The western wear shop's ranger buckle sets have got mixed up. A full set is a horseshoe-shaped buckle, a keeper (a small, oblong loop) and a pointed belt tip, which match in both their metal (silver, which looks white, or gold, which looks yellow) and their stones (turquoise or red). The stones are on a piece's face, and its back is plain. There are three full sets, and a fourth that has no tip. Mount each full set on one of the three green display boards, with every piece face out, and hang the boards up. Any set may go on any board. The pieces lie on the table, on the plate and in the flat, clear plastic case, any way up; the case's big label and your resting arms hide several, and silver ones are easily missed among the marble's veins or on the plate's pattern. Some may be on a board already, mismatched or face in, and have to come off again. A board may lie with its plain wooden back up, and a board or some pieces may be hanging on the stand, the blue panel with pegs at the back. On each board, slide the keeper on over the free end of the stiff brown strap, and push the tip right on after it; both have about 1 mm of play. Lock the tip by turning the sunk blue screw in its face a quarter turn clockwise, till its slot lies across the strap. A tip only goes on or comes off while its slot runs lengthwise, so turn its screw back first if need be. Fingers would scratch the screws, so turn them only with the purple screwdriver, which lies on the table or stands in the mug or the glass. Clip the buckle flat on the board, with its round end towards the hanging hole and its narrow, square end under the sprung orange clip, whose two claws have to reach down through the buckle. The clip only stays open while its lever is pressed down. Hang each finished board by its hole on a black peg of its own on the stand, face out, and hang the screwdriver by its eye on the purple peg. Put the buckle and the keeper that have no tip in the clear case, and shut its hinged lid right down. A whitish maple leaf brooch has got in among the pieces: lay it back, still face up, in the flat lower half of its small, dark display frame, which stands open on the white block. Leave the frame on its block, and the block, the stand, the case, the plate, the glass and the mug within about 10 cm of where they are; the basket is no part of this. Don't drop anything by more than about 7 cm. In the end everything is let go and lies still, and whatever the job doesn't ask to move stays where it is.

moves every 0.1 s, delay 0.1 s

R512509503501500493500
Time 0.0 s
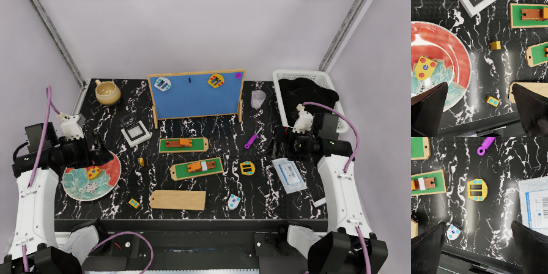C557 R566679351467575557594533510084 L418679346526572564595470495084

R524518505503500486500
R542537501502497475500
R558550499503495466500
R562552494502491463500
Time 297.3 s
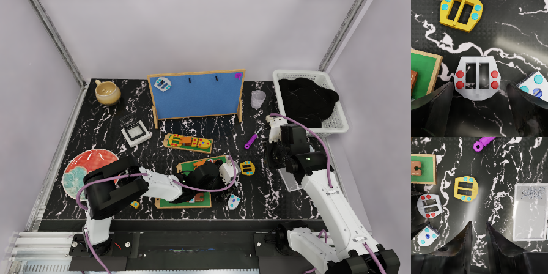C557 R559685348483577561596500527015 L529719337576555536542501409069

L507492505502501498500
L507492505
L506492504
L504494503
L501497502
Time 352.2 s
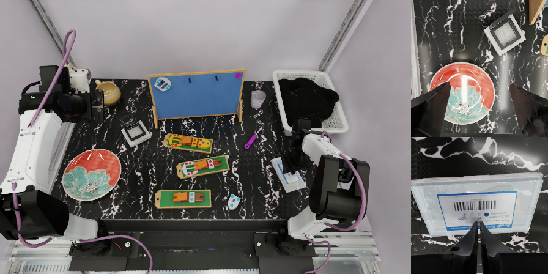C557 R588717347525597505527499404000 L410662373499579562600501501077

hold
hold
R500495496499501500500
R499489492497500501500
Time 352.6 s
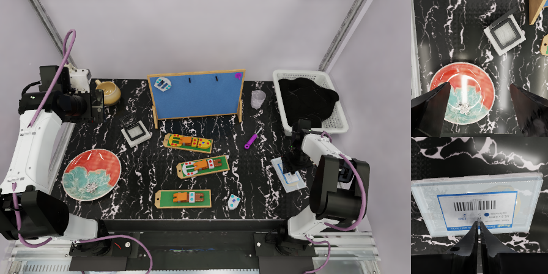C557 R588717347525597505526499403000 L410662373499579562600501501077

R500477490496498501500
R501466490495496501500
R507464487493485501500
R512466483491475501500
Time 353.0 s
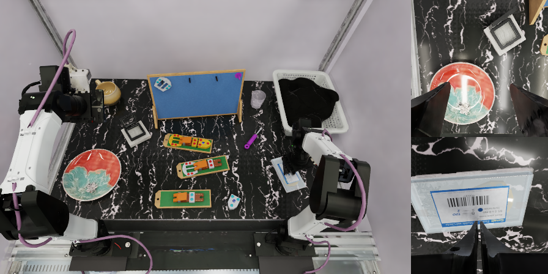C557 R588714346524597501527495404000 L410662373499579562600501501077

R518476473485462502540
R522482465481454504540
R525485463480448506540
R526486463479445508540
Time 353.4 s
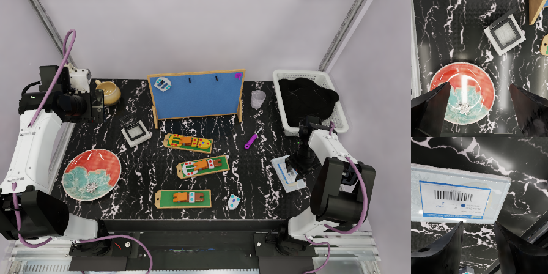C557 R593710340523597497554484417040 L410662373499579562600501501077

R527487465479442511539
R526488466479441513525
R527489468479440516500
R526489470480440518500
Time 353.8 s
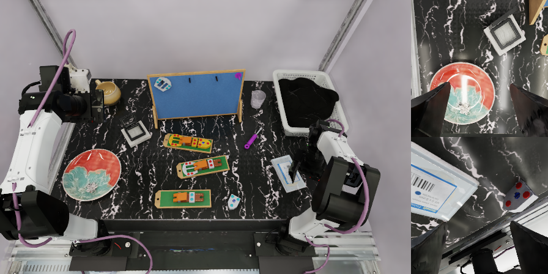C557 R601709330520597488587476456080 L410662373499579562600501501077

R525490474482441520500
R524491477483442521500
R519492484487451519500
R515493490490459517500
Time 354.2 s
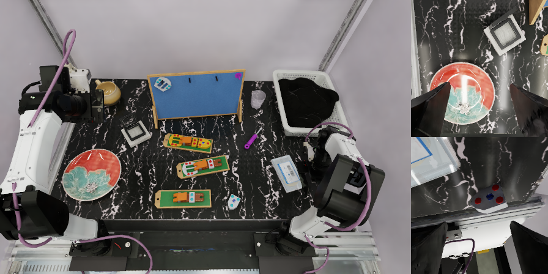C557 R609708322515597479599486508081 L410662373499579562600501501077

R508493495495472513500
R503494498497483510500
R500494499499490507500
R498494499499494506500
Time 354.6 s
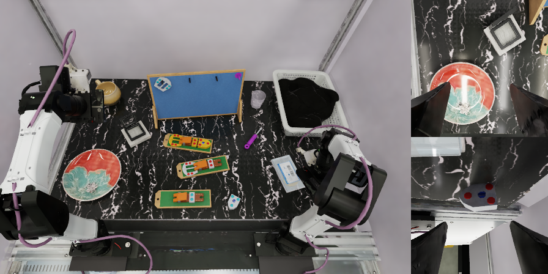C557 R612708320513596476594496534081 L410662373499579562600501501077

R498494499500497506500
R497494499500498505500
R497494499500499504500
R497496500500499503500
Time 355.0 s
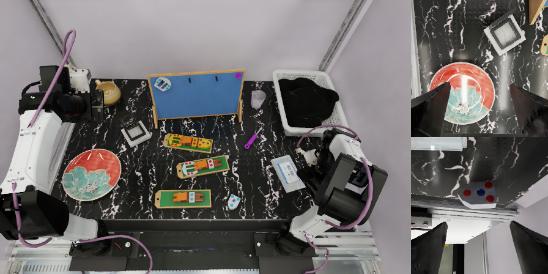C557 R613707320512596475593498537081 L410662373499579562600501501077

R497497500
R498498500
hold
hold
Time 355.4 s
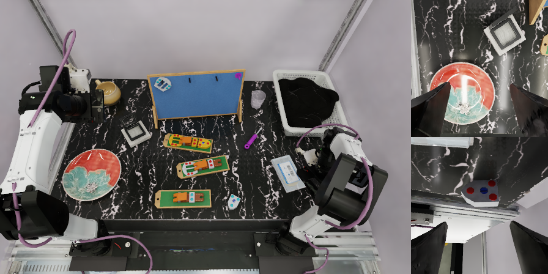C557 R612707320510596475592501538081 L410662373499579562600501501077

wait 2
R503505503502501499500
R505511505504501498500
R506519504504500498500
R506527503503500498500
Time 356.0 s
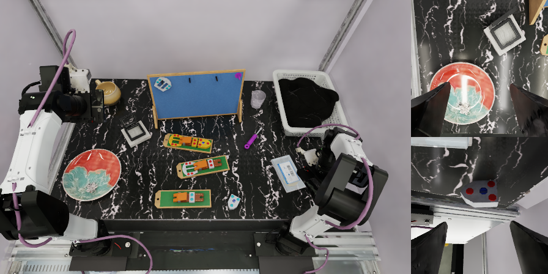C557 R612707320510597476593500537081 L410662373499579562600501501077

R503530499
R502530498
R501529497
R501528497499499500500
